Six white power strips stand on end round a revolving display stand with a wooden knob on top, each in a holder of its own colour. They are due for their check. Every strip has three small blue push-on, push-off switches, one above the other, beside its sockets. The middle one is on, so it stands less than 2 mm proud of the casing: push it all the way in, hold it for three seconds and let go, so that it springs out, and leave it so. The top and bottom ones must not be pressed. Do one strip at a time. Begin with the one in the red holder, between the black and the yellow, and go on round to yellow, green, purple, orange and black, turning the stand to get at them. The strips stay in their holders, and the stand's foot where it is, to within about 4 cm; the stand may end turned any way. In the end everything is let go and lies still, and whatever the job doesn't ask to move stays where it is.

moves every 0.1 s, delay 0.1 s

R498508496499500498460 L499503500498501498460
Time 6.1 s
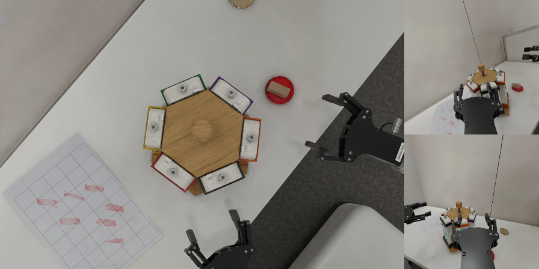C584 R549669274407489534535494593071e683686217 L507675234461495592588527539071e567682102

R497515492498499497460 L497507501497502496460
R494525486497498495460 L494509501496504495460
R492532483497498493460 L492513501494504494460
R491535481496498493471 L491513501493504494471
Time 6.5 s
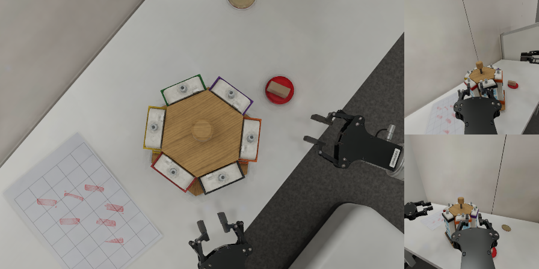C584 R547678269406496533533494594014e683686216 L506680235466504594592522533014e565681102

R495522488497499496487 L494507501496503496487
R495522490497499496500 L494507500496503496500
R492528488497498494500 L494512501494504494500
R489534484496498492500 L491513501494504493500
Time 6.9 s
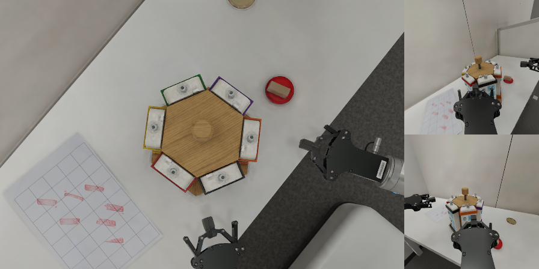C584 R544689265405505531531496595000e682687215 L504685235472513595595517526000e562679103

R493518490498499496500 L494506501497502496500
R493518490498499496500 L494507501496502496500
R490527489497498494500 L494512502494504494500
R488532486497498494500 L493512502494504494500
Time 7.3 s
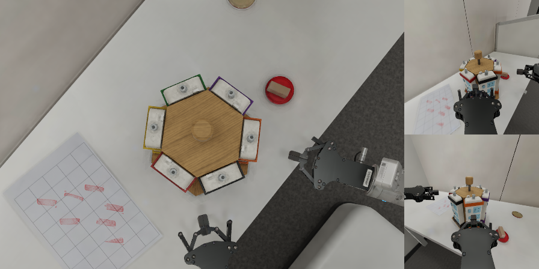C584 R541699260405514529529498596000e680687214 L502689236478522595597511520000e559678105

R492518491498499497500 L495507501496503496500
R493515493498499497500 L496506501497503497500
R493516494498499496500 L496508501497503496500
R493517493498499496500 L496508501496502496500
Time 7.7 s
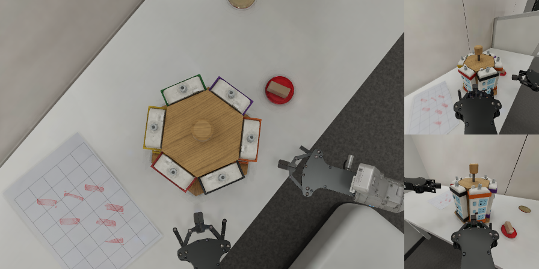C584 R538707257406520527527499596000e677688214 L501692236484528595599506515000e555676107

R494513494499499498500 L497506501497501497500
R495511496499499498500 L498503501498502498500
R496508496 L499504501498502498500
R497504497 L499502501
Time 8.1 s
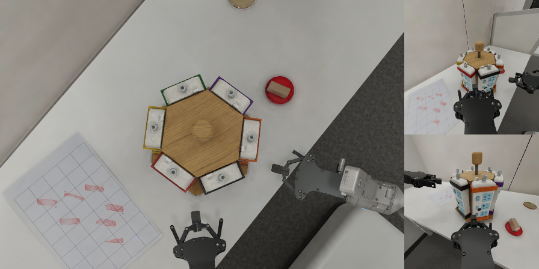C584 R537711256406523526526499597000e675688213 L500694237487532594599503513000e553674109

R497504497499499499500 L499502501499500499500
R497505497 L500503501499501498500
R496506496499500498500 L500503501
R496507496 L499503501499501498500
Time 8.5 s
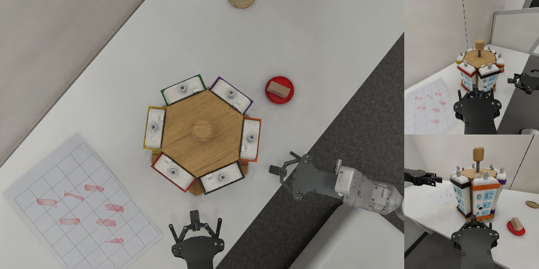C584 R536714255406525525526500597000e674688213 L499695237488533594599501512000e553674110

R497504498
R499502499
hold
hold
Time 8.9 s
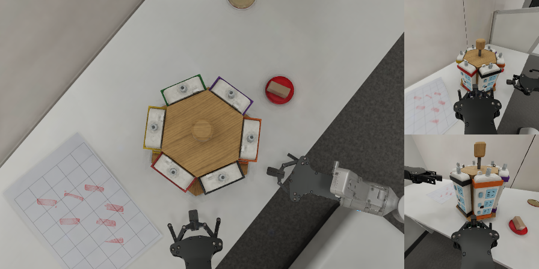C584 R535715254407526525526500597000e673688213 L499696237489534593599500512000e552673112

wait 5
L501500510
L501500520
L502499525
L502499524
L506499515500498501500
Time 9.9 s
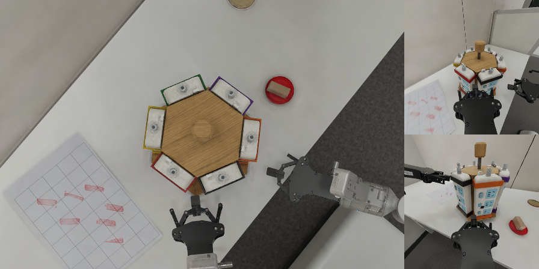C584 R535715254407526525526500597000e673688213 L500696245489534593599499511000e553674116

L510499506500495501500
L520501502499491500500
L528502503500489500500
L534501507501488500500
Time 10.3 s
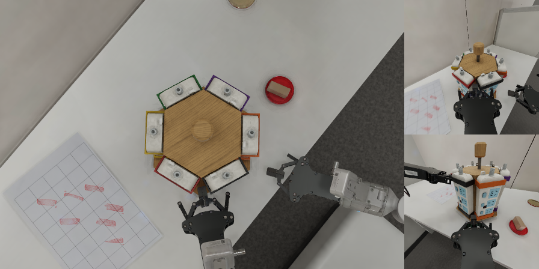C584 R535715254407526525526500597000e673688213 L506695248477534591597501524000e558677118

L535501509501487499500
L531500512500488499500
L528501514500489499500
L520501512501492500500
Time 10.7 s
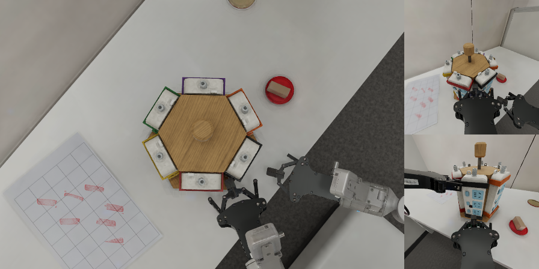C584 R535715254407526525526500597000e673688213 L517695252461534585591501541000e570684121

L515502509501495499500
L511501497
L513501488e502503486
L503502479499503501500e489499474
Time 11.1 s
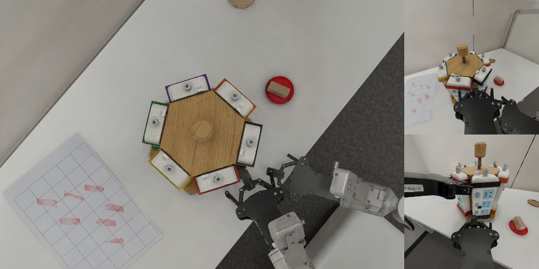C584 R535715254407526525526500597000e673688213 L523695252458534584589499545000e574685122

L493502476499508501500
L476501476499510501500
L467501479500511501500
L468498484500508501500
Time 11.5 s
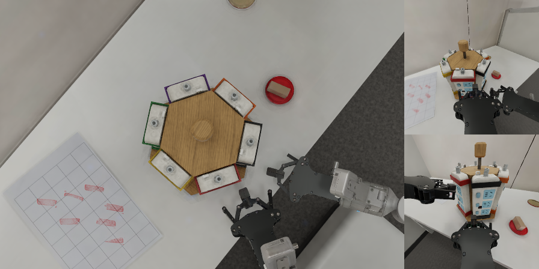C584 R535715254407526525526500597000e673688213 L518696245471534590595499531000e566682113

L467499489500508501500
L465498493500511501500
L462499492499509501500
L464498497500509501500
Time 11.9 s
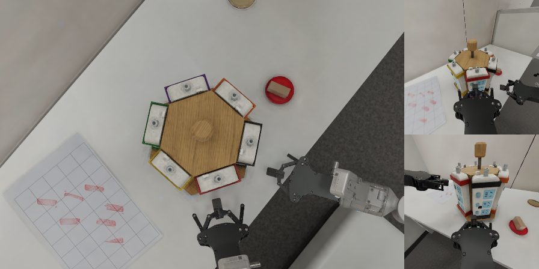C584 R535715254407526525526500597000e673688213 L506696241484534593599499517000e555675112

L465499502500511501500
L472498508500507501500
L483497514500503501500
R497500501 L499499518
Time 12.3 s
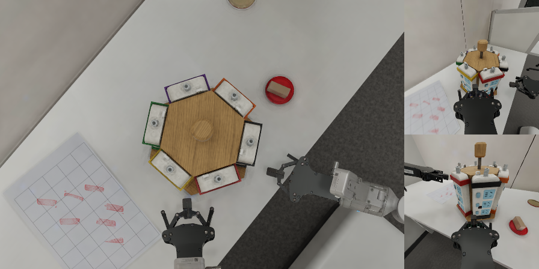C584 R535715254407526525526500597000e673688213 L496696244495534594600499506000e548669118

R495500502 L502499516
R494499503 L509499508500497501500
R494499503 L514499501500493501500
R494499503 L524502497500490500500
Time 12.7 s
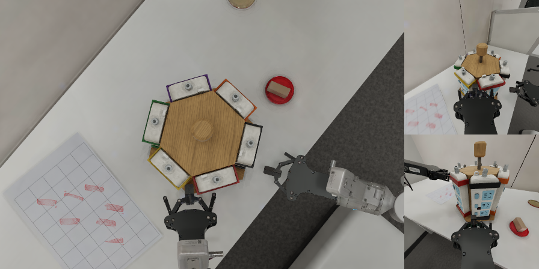C584 R533715255407526525526500597000e671688214 L498695248490534593599501511000e550671120

R494499502 L533503498500488499500
R494499502 L536502503500487499500
R494499502 L534501507501488499500
R496499502 L526500507501491500500
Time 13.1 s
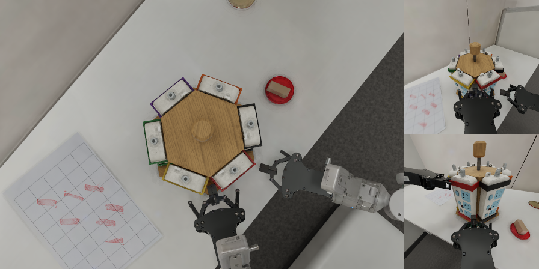C584 R531715256407526525526500597000e669688214 L510696249473534590596500529000e559678117

R497499501 L519501506500492500500
R497499501 L514501506500493500500
R497499501e498498507 L514501507500495500500
R497499500e499498507 L512501506500496500500
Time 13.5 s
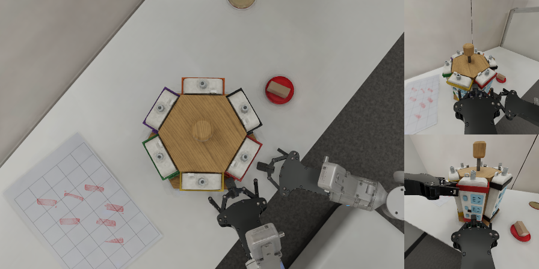C584 R530714256407525525526500597000e668688215 L516696252464534587592500538000e567682120

R499500502 L509501504500496500500
R499500502 L506501502
R499501503 L505501502500497500500
R498500503 L505501503500496500500
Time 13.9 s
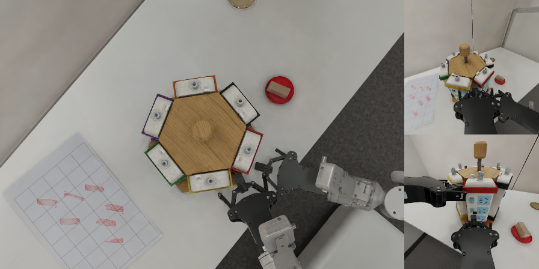C584 R529714257407526525526500597000e668687217 L518695253460534585590501543000e570684123

R497500502 L508502505500497499500
R497499501 L506501504
R498499500 L502502501
L499502499
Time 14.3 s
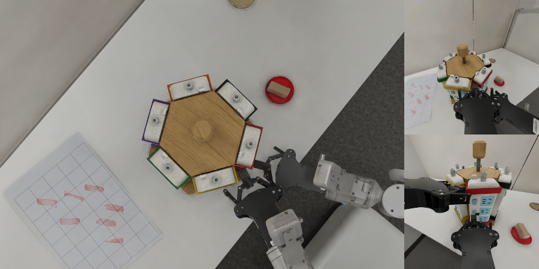C584 R529714258407526525526499597000e667687217 L521695255458534584589499545000e572684124

L499501499
hold
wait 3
R498500501
R497500502
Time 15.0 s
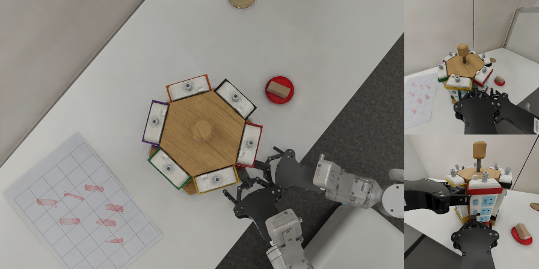C584 R528714258407526525526500597000e666687217 L520696255458534584589500545000e572684124

R496500503
R495499504
R495499504
R495498503
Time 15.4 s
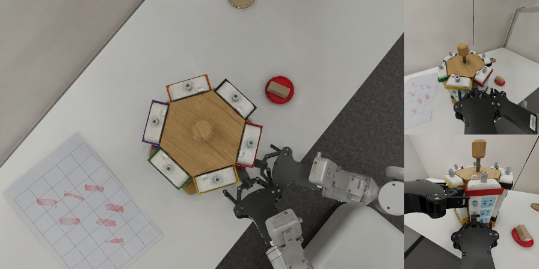C584 R527715259407526525526500597000e665687218 L520696255458534584589500545000e572684124

R495499503
R494499503
R496499502
R498498501e499498505
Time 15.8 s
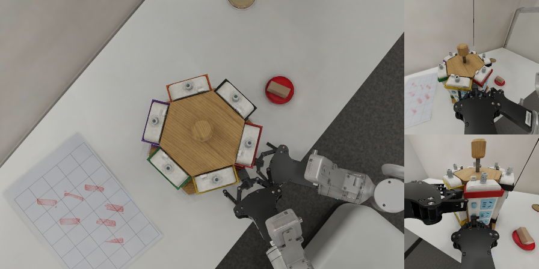C584 R525715260407526525525500597000e663687219 L521696255458534584589500545000e572684124

R499498502e500498505
R500497503
R500497503
R500497503
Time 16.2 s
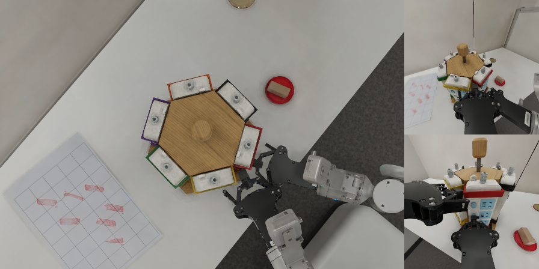C584 R525715259407526524525500597000e663686219 L520696255458534584589500545000e573685124

R500497503
R500498503
R500498503
R499497502
R499497502
R500498502
R500498502
R500497502
R500497502 L500500500500499500500
R500498502 L506500494
R499498502 L512500488
R499497502 L507501483500501501500
R500497502 L501501482500503501500e491499477
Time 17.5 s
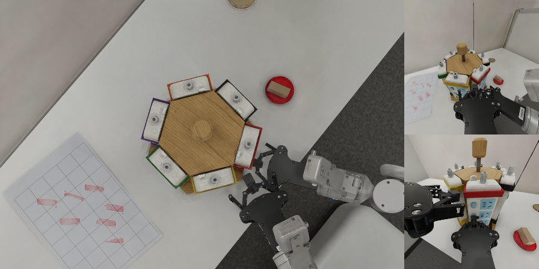C584 R525715259407526525525500597000e663686219 L524695251458534584589500545000e573685120

R500498502 L488501481500506500500e480494476
R500498502 L481500482499509501500
R500497502 L469498483500510501500
R500497502 L465498485500511501500
